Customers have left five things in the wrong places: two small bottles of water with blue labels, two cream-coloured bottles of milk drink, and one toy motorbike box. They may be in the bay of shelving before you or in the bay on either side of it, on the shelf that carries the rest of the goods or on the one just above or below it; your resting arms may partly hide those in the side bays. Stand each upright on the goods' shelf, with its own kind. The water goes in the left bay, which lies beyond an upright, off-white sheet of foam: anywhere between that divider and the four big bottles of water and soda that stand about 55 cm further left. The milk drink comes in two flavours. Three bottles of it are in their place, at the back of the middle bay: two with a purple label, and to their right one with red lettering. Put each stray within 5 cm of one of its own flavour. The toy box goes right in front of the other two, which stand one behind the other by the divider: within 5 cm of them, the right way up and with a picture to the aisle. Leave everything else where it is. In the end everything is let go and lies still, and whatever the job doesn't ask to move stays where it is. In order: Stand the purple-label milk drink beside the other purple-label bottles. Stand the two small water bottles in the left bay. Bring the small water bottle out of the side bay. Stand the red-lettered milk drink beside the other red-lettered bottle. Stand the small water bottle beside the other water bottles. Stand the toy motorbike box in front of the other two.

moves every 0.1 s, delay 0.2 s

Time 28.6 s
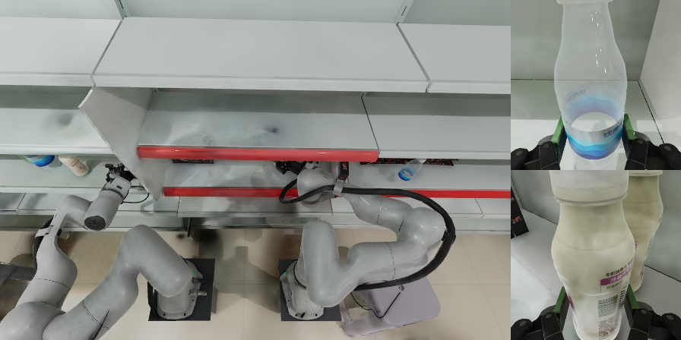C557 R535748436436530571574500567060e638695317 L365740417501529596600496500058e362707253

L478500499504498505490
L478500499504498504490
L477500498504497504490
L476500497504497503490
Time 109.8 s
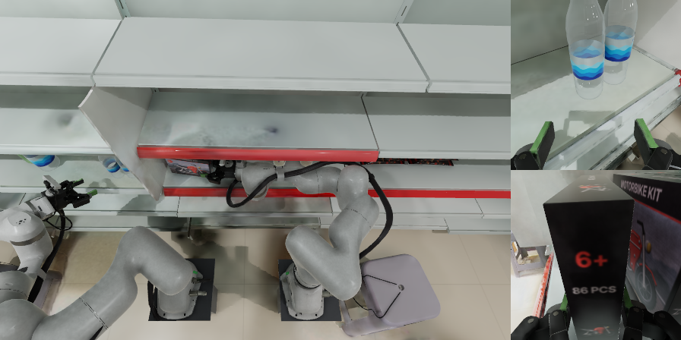C557 R443753416403520514515500599054e601713368 L328742388552540575583499444086e366682250

R500492501
R500493501
R500494500
R499497499
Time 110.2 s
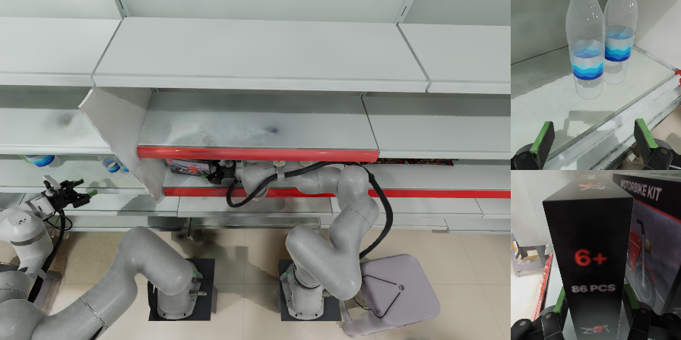C557 R443753416403520514515500599060e601713368 L328742388552540575583499444086e366682250

R500498498
R500499498
hold
R509498497
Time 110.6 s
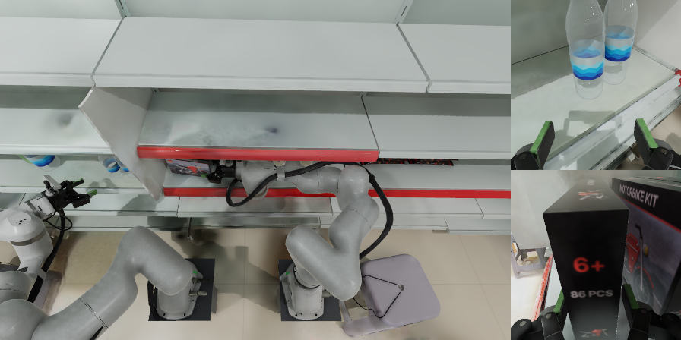C557 R443752416403519514515500599060e602713368 L328742388552540575583499444086e366682250

R517497497
R529496496
R538496495
R543497494
R544499493
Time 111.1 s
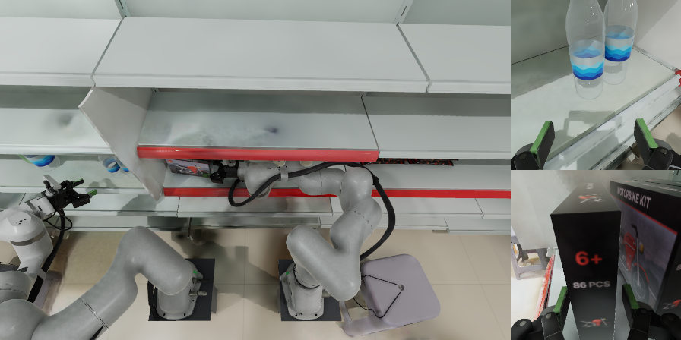C557 R449750416403518515515501599060e607713364 L328743388552540575583499444086e366682250

R540501486502499497500
R536503480503498497500
R529505469503497496500
R525506462503496496500
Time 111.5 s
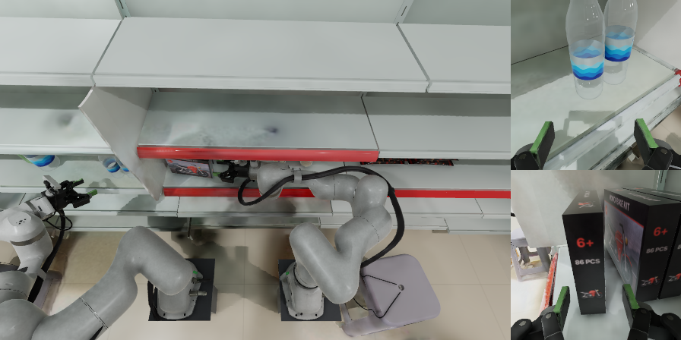C557 R459747415402516515516502599060e616713356 L328743388552540575583499444086e366682250

R521506457504496496500
R518507454504496496500
R515507453504496496500
R514508453503496496500
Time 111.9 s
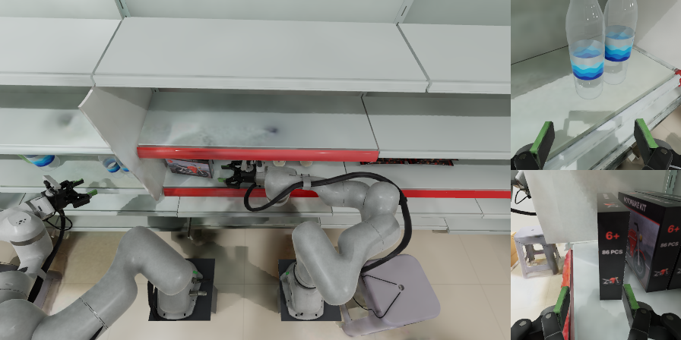C557 R465745405402515513513499599060e623712349 L328742388552540575583499444086e366682250

R511510467503497496500
R510510470502498496500
R509511473502498496500
R508511473502498496500
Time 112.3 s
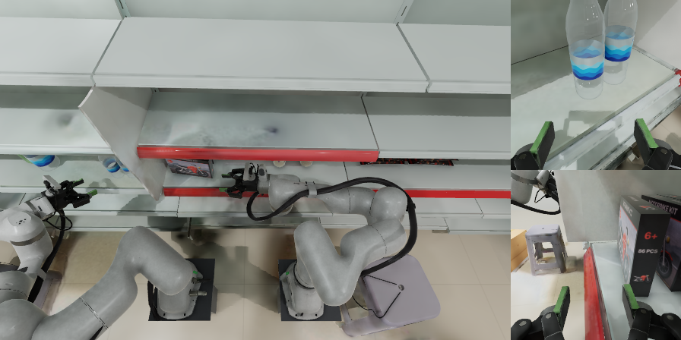C557 R467744393401514509509497600060e627711343 L328742388552540575583499444086e366682250

R508512480502499495500
R508512483502500496500
R508512486502500496500
R508512487502501496500
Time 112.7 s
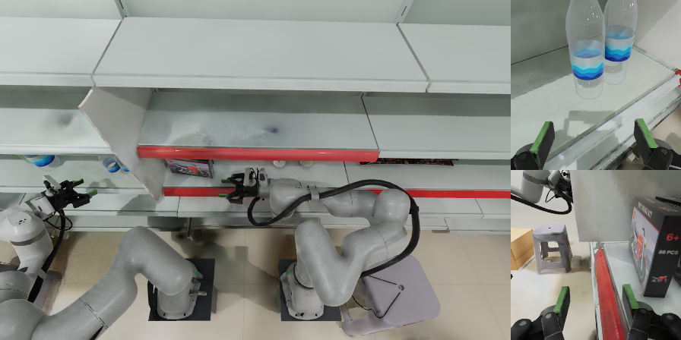C557 R467744386401514506506496600060e628710340 L328742388552540575583499444086e366682250

R508512489501501496500
R508512490501501496500
R508512490501501496500
R508512490502501496500
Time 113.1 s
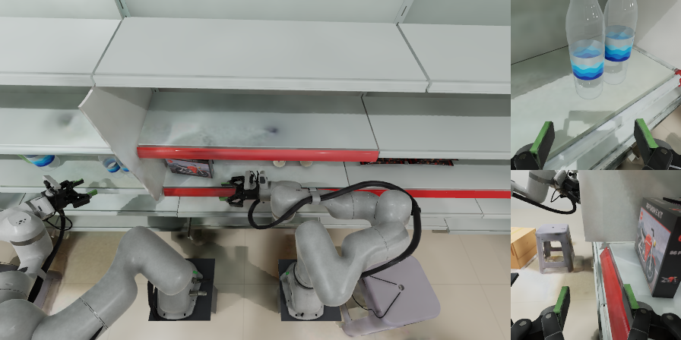C557 R468743382401514505504496600060e629710339 L328742388552540575583499444086e366682250

R508512492502501496500
R507512495501502496500
R507512498501502496500
R507513500501502496500
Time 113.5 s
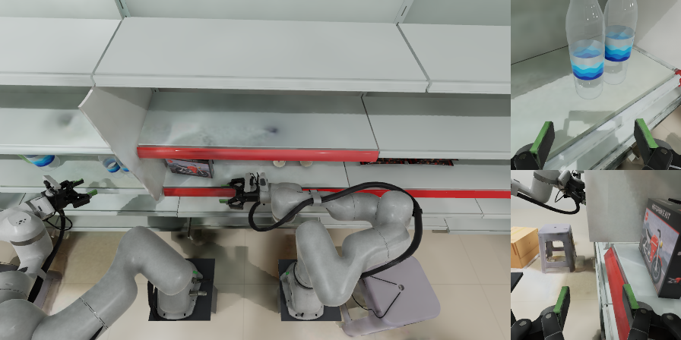C557 R468743379401514504503495600060e630709338 L328742388552540575583499444086e366682250

R506513500501502496500
R506513500501502496500
R505511500501501496500
R504507499501501497500
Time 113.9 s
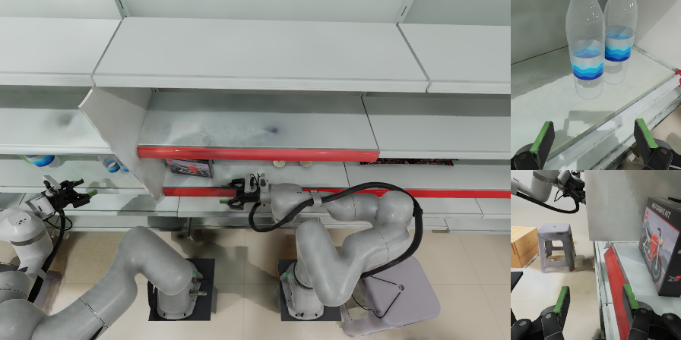C557 R468744379401515505504495600060e630709338 L328742388552540575583499444086e366682250

R502504500
hold
hold
hold
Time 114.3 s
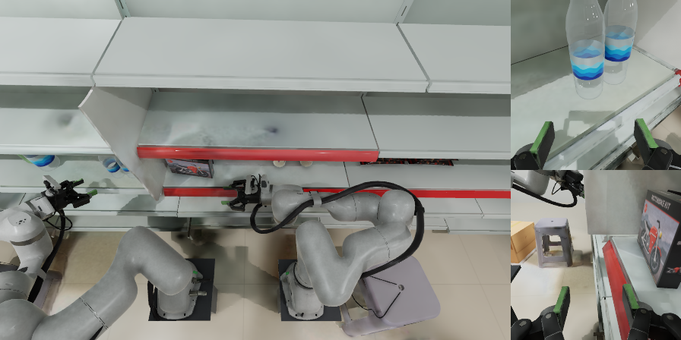C557 R470746379402518506505494600060e630707338 L328743388552540575583499444086e366682250

R498499500
R498499500
R498499500
R498499501
R498500501
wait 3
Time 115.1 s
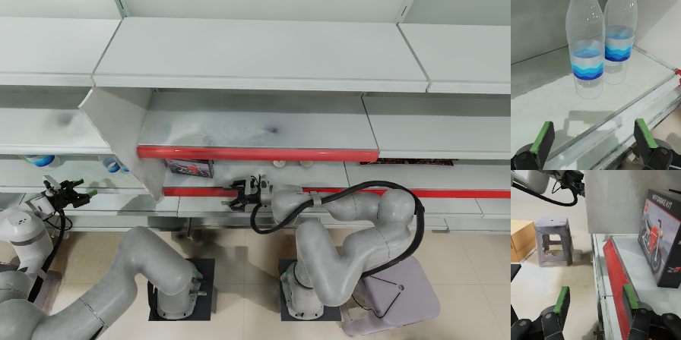C557 R470746378402518506505494600060e630706338 L328743388552540575583499444086e366682250

hold
hold
hold
hold
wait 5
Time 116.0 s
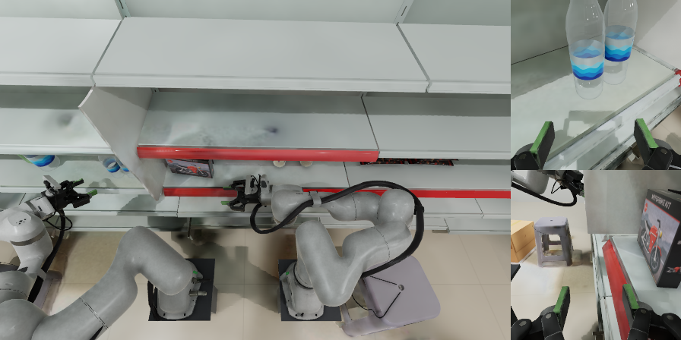C557 R470746379402518506505494600060e630706338 L328743388552540575583499444086e366682250

hold
hold
hold
hold
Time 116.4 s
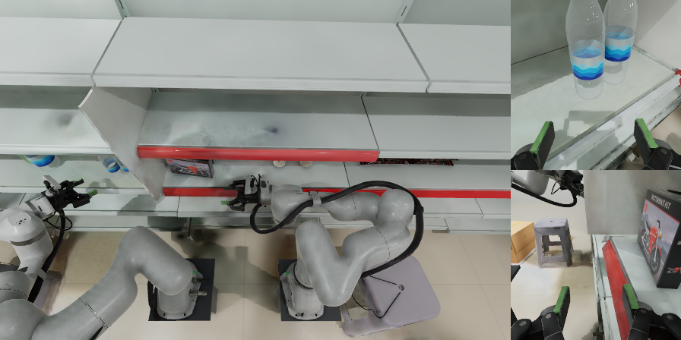C557 R469746379402517506506494600060e630707338 L328743388552540575583499444086e366682250

hold
hold
hold
hold
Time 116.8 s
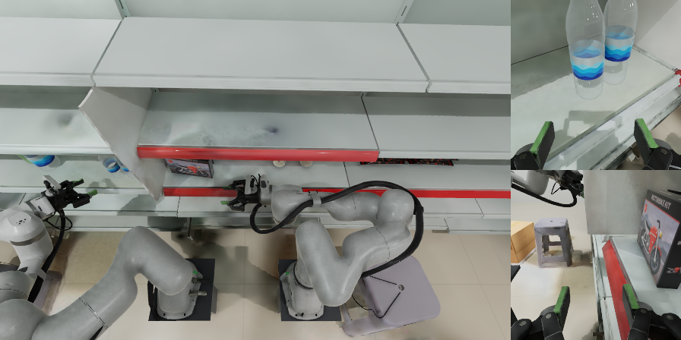C557 R469746379402517506506494600060e630707338 L328743388552540575583499444086e366682250

hold
hold
hold
hold
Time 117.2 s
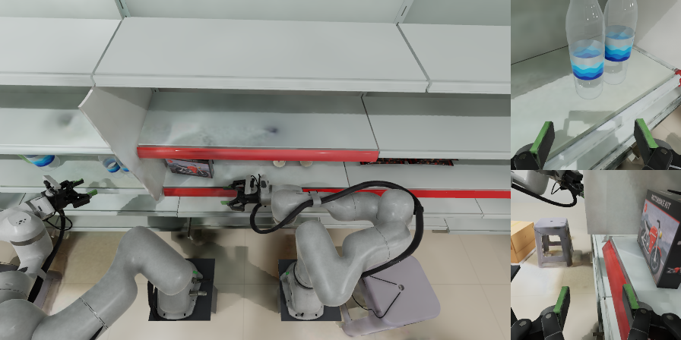C557 R469746379402517506506494600060e630707338 L328743388552540575583499444086e366682250

hold
hold
hold
hold
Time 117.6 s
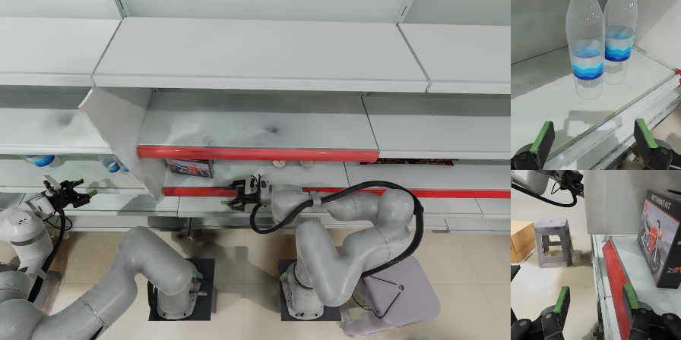C557 R469746379402517506506494600060e630707338 L328743388552540575583499444086e366682250

done
